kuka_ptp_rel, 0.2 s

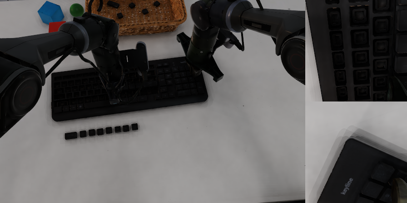R joints 24 132 -94 -3 57 87, 402 -137 34, -3 -1 -100, -89 -46 3, 3. L joints -30 132 -91 -2 52 59, 377 84 37, -1 -3 -100, -100 -4 1, 14. Camera 7 26 684, 44 -5 -90, -11 -99 0

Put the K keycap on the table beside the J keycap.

R: GRIP(3.5)
L: PTP_REL {A1 0.01, A2 -1.68, A3 -0.77, A4 0.06, A5 2.44, A6 -0.10}
L: GRIP(0.0)
